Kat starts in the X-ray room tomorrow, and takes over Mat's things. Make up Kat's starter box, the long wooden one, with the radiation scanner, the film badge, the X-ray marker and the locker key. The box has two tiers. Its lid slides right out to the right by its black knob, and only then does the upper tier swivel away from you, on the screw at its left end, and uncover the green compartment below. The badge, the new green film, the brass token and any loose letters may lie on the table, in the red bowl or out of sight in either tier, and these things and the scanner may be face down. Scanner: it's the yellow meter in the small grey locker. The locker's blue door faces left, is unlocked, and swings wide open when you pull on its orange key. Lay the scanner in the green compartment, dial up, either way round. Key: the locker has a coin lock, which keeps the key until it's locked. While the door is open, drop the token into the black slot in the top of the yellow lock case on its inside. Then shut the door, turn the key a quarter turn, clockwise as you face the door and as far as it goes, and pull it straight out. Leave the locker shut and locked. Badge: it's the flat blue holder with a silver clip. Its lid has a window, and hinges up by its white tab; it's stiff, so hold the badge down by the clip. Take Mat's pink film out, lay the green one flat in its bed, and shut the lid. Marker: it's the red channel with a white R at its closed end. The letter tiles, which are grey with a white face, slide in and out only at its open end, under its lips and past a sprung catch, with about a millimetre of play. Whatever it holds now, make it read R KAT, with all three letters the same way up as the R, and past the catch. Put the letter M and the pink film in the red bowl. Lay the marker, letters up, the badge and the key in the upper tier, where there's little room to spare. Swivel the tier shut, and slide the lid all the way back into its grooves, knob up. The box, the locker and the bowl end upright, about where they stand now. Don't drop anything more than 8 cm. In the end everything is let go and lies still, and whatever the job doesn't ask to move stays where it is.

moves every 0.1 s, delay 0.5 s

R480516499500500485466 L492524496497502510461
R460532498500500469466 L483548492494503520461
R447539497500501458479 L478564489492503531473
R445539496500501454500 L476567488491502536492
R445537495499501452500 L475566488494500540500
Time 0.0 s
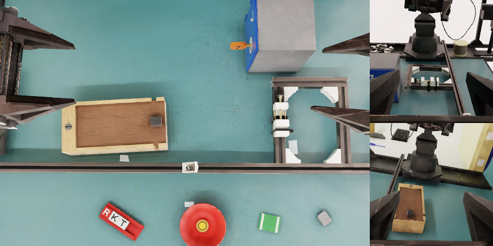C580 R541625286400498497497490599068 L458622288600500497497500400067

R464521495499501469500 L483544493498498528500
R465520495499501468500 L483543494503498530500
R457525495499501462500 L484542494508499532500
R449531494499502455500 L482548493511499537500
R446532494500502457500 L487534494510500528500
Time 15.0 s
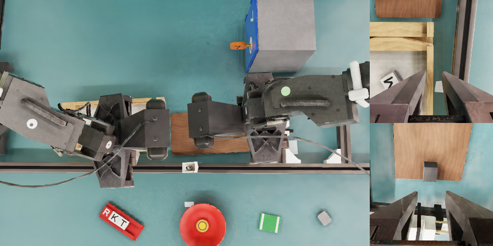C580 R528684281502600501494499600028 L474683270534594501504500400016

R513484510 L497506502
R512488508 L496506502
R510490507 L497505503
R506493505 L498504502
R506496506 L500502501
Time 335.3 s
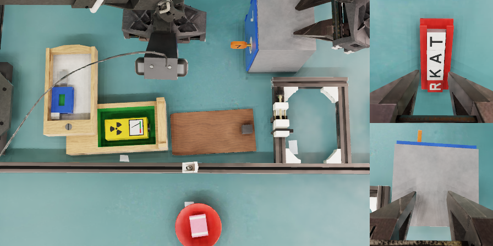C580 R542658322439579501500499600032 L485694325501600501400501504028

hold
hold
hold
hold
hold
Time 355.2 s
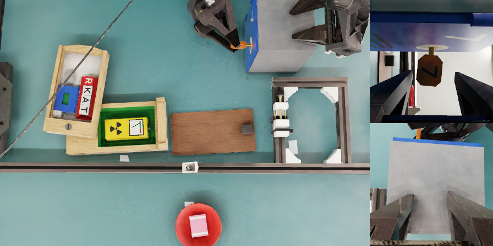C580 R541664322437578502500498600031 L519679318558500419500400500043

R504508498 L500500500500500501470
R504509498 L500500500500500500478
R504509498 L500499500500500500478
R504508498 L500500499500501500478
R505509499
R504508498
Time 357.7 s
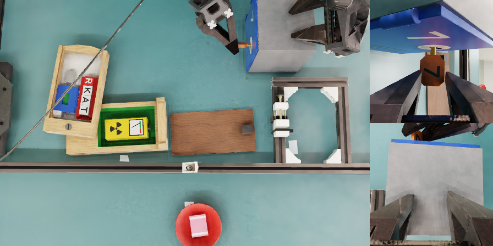C580 R541664323436577502501497600031 L519679318556555438500425433023

R506512497499499496500 L501501502541499499490
R505511497498499496500 L500502502541500499490
R506512497498499496500 L500501503528502499490
R505511497499499497500 L500502503515503499490
R505512497499499496500 L500502501502503499506
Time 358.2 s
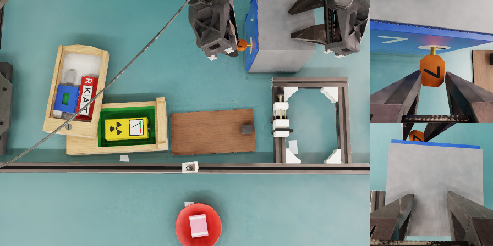C580 R541664323436577502500497600031 L519680318555581481501477403023

R505511497499499496500 L500503501495501499500
R506512497499499496500 L500502501495500499500
R506512497499499496500 L500501502497499499500
R506512497498499496500 L501502502
R505511497499499497500 L501501502
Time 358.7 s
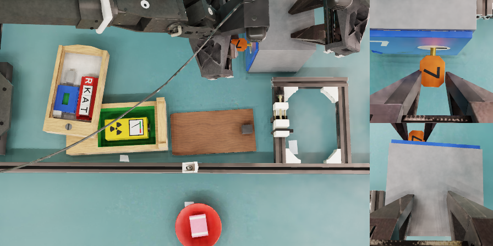C580 R541664323436577502500497600031 L519680318555583509501510400023

R506512497499499496500 L501501502
R506512496498499496500 L501501502
R506512497498499496500 L500502502
R506512497499499496500 L500501502
R505511497499499497500 L500501502
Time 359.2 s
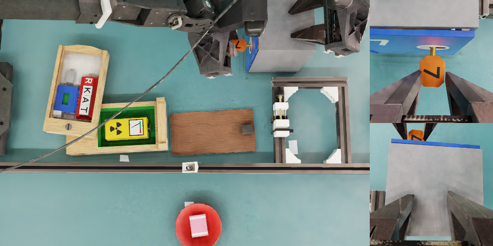C580 R541664323436577502501498600031 L519680318555583504501505400023

R506512497499499496500 L500501502
R506512496498499496500
R506511497499499497500
R506512497499499496500
R506512497498499496500
R506512497498499496500 L498502501
R505511497499499497500 L497501500
R506512497499499496500 L493503501
R505511497499499497500 L491502501
R506512497499499496500 L486502500
R506512496498499496500 L482502500
R505511497499499496500 L484501501
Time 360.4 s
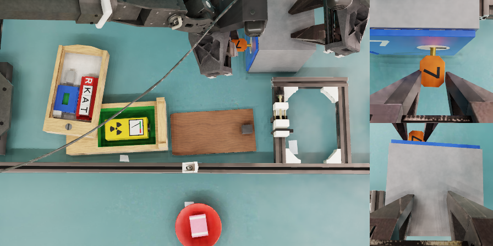C580 R541664323436577502501498600031 L519680318556583504500505400023

R506512497499499496500 L486501501
R506512497499499496500 L487499501
R506512497499499496500 L487498502
R506512497499499496500 L487495503
R506512497499499496500 L489491503
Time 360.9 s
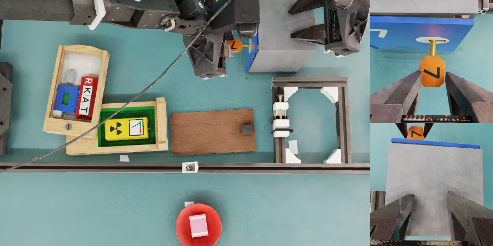C580 R541664323436577502501498600031 L516681318556582505500505400023

R505511497499499497500 L492490504
R506512497499499496500 L496490503
R506512497499499496500 L498491504
R506511497499499497500 L498491503
R506512497499499496500 L498491503
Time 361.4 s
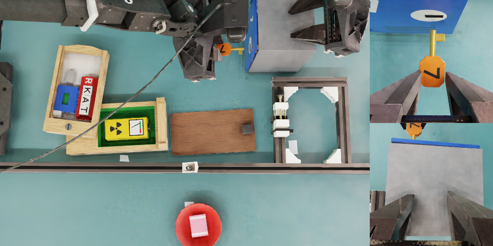C580 R541664323436577502501498600031 L512683317554584504499505400023

R506512497499499496500 L498492504
R506512496499499496500 L499493502
R506511498499499497500 L499496502
R506511498499499496500
R506511497499499496500
R506512496498499496500
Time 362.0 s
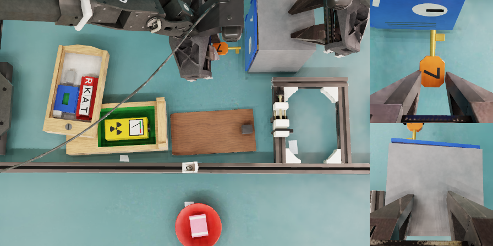C580 R541664323436577502501498600031 L511682318555583504500505400023

R506512497498499496500
R506511497499499497500
R505512497499499497500
R505504497499499497500 L496497500
R506497496499499496500 L491494500
R503489491497498495500 L480493499500501502500
R498481486497497495500 L470494498500501504500
R487479468495495491500 L454497497500502507500
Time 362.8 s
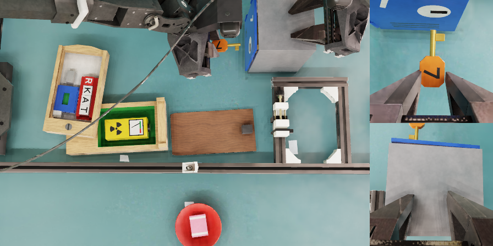C580 R541664323436577502500497600031 L511681318556583505501505400023

R480484451493494486500 L440500496501504511500
R476497441493492480500 L433502495501505514500
R476508440494491476500 L430504495501506515500
R478523447499493475500 L429506494501507516500
R479531451502494475500 L429507494500507516500
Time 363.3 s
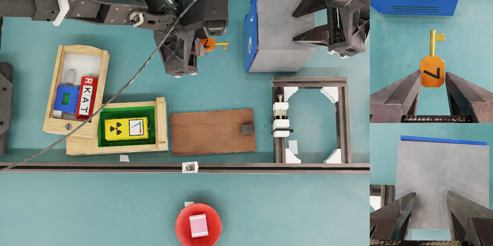C580 R542661319441581498500503600031 L503678318554584504500505400023

R483542458506496477500 L429506495500505515500
R485549464510496479500 L429507494500504515500
R489549474511497484500 L433507495500502513500
R491547482511497488500 L438508494499501511500
R493533491508499494500 L454508496499500508500
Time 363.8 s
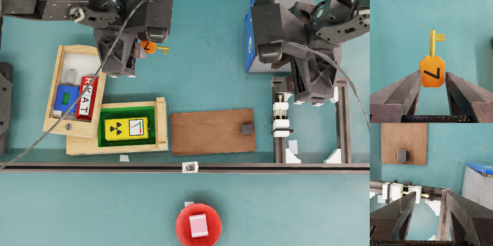C580 R531665293475596486496514599031 L471677316535594502489506401023

R494521496506499498500 L468508497499499506500
R496508499503499500500 L483508497499500505500
R498502499 L492508497499500504500
R498498500 L495508498498500504500
R498497500 L496507498498500504500
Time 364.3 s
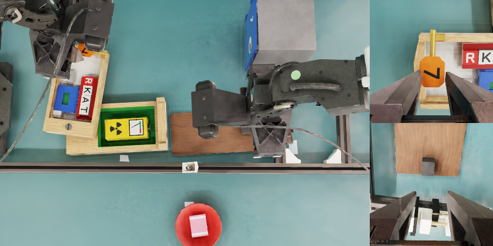C580 R527686282500600498495502600031 L444677314522597502486505401023

R497496500 L497507498498500504500
R498497500 L497507498498500504500
R499497499 L499506498
R499498499 L499504499
R499498500
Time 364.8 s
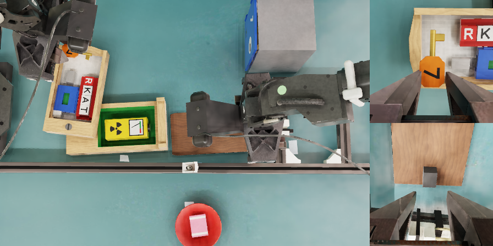C580 R526689281501600500495500600031 L440677314521598503486506401023

R499498500
R499498501
hold
hold
hold
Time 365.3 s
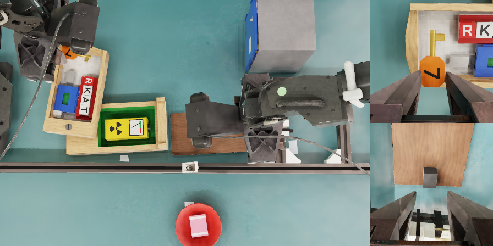C580 R526689281501600501494499600031 L439679314518598501486503401023

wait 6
L501506500500501499500
L501512500
L501513500
L497514499
L496513498
L494514497
L495513497
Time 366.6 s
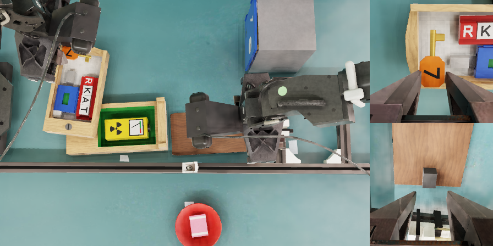C580 R526689281500600501494499600031 L441679314519598501486504401023

L495512498
L495513497
L495510497
L494507497
L494506497
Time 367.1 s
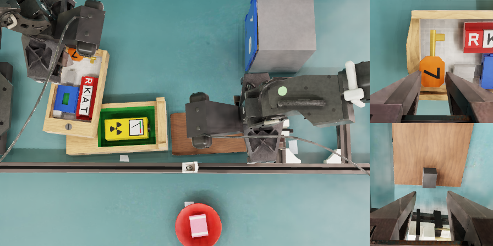C580 R526689281500600501494499600031 L441683314519598501486504401023

L494505497
L495505497
L495504497
L496503498
L497502499
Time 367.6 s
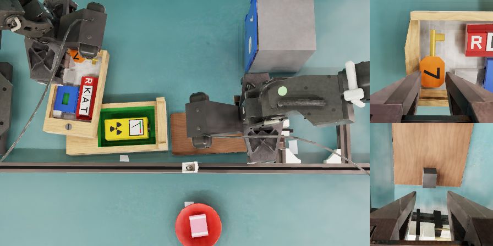C580 R526689281500600501494499600031 L441686314519598501486504401023

hold
hold
hold
hold
L500500500500500500514
L500500500500500500506
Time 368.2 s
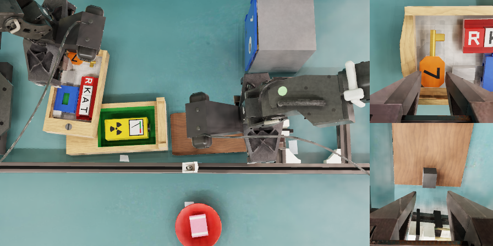C580 R526689281500600501494499600031 L440687314518598501485503401023

hold
hold
hold
hold
hold
hold
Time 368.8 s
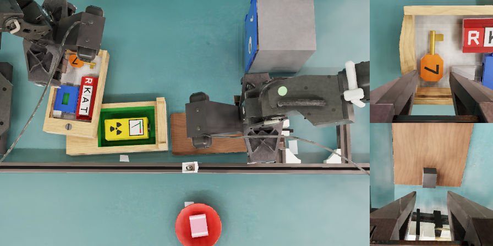C580 R526689281500600501494499600031 L440687314518598501485503401030

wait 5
L500490500
L500480500
L505476500500490501500
L511476500500480502500
L516485497500466504500
L520490494502456505500
L521495494505450503500
L521496495507449501500
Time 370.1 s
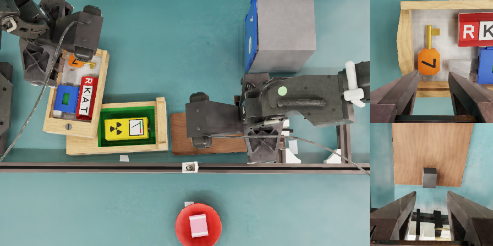C580 R526689281500600501494499600031 L439683313516599500490502401030

L521496496510449497486
L520496497511449494486
L521496496512455490492
L520496496512458488500
L518495497510471490500
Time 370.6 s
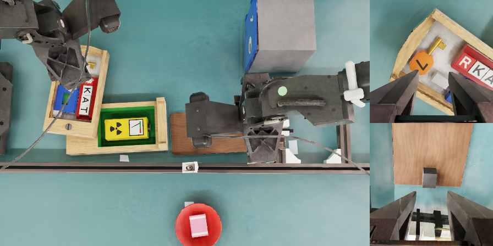C580 R526689281500600501494499600031 L445680311505599512558507419030

L515495497508482492500
L510495500505492496500
L507495500503498498500
L505495500
L505495500
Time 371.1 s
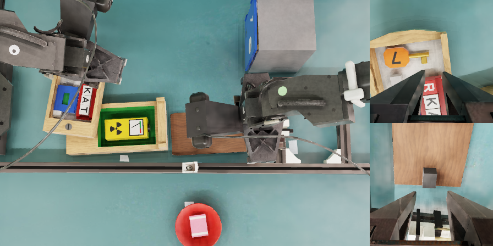C580 R526689281500600501494499600031 L451681310502595530598504481017

L505495499
L504496500
L503497500
L502498500
L501498500
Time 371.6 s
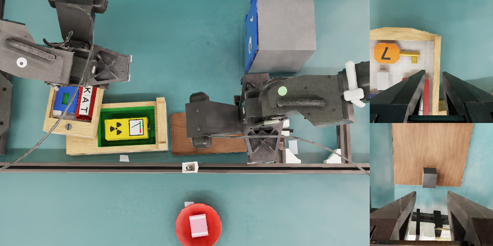C580 R526689281500600501494499600031 L453681310502594533599502488017

hold
hold
hold
hold
hold
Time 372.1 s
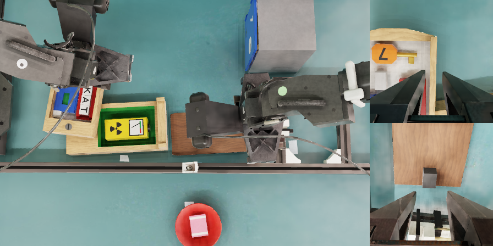C580 R526689281500600501494499600031 L454680310503594534599502488017

hold
L502502506
L502505511500501500500
L502505511
L500509509
L499511506
L499512505
L497512504
L495513504
L494514503
L493514503
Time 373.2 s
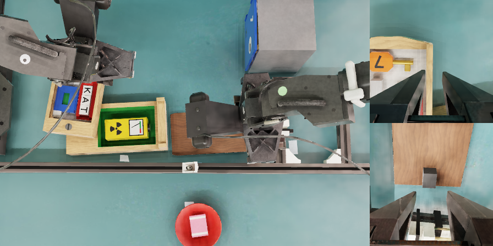C580 R526689281500600501494499600031 L455681312505594534599500486017

L492511503
L492509502
L492507503
L492507502
L492507503
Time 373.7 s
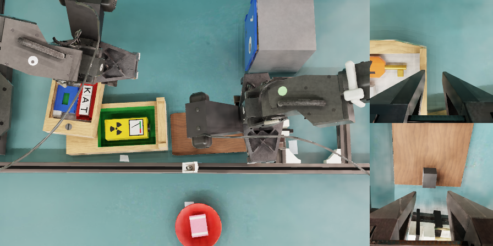C580 R526689281500600501494499600031 L457684312506594534599499485017

L491507503
L492507502
L493507502
L493506502
L499506498499505502500
L505506495499510502500
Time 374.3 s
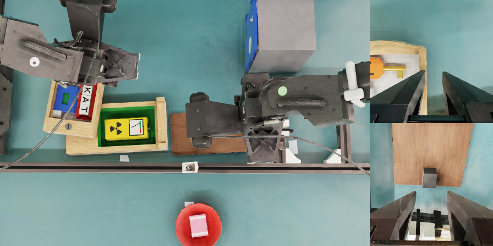C580 R526689281500600501494499600031 L457684313506594535599499485017

L515506488499519502500
L523506481499526502500
L530504471500533501500
L532503464499536501500
L529504458499538501500
L525504455499538501500
L518505453499537501500
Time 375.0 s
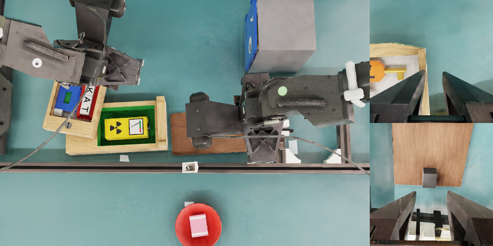C580 R526689281500600501494499600031 L461685310511594533594501466017

L514506452499537501500
L507506452499536501500
L502507452499535501500
L498506461499528502500
L495506470499521502500
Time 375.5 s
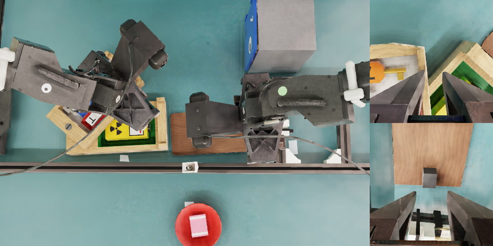C580 R526689281500600501494499600031 L473684293527594522559501419017

L495506479498514501500
L494507483499511502500
L493508484499511502500
L492507484499511502500
L493507489499507501500
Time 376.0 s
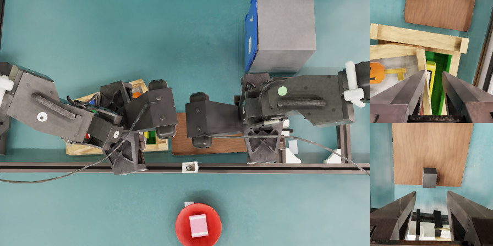C580 R526689281500600501494499600031 L476684275534594506513502401017

L494507494499503501500
L495507497
L496507497
L495507497
L495508497
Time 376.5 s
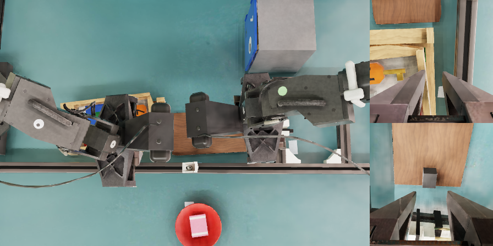C580 R526689281500600501494499600031 L475684270534594500498501400017

L496507497
L495507497
L494508494500503502500
L493508492500506502500
L493508491500507502500
L494507494499504502500
L495507496
L495508497
L495507497
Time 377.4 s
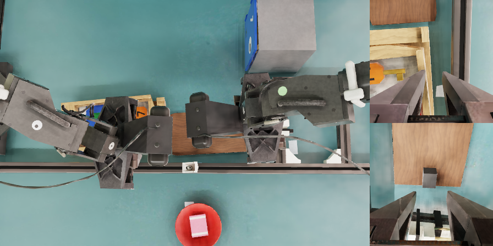C580 R526689281500600501494499600031 L474684269534594499495501400017

L494507497
L495507497
L495508497
L495507497
L495507497
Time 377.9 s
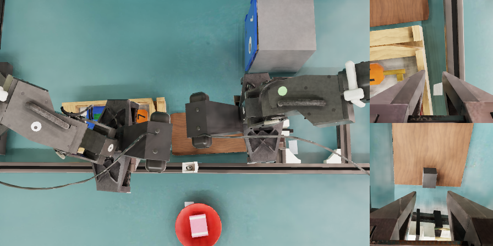C580 R526689281500600501494499600031 L474684268534594498492501400017

L494508497
L495508497
L495507497
L495507496
L495501497
L495495497
L487491501500500501500
L483485505500499498500
L474486512499498495500
L468489516499497494500
L465491519499497493500
L476494515499497495500
L475495516499496494500
L471496519499495494500
L467495520499495493500
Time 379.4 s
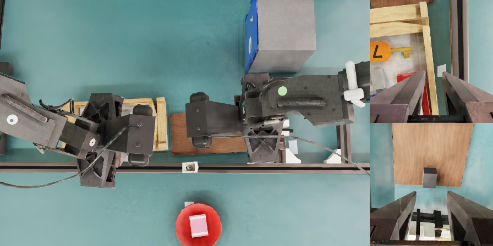C580 R526689281500600501494499600031 L465680271536593499493501400017

L475497517500496495500
L478498513500497496500
L480500512500497497500
L481500512500497497500
L483501511500498498500
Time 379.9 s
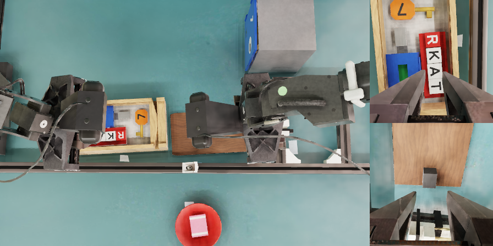C580 R526689281500600501494499600031 L452677278544590500499501400017

L486502509
L489502507500498500500
L492503504
L492504504
L493503504499499500500
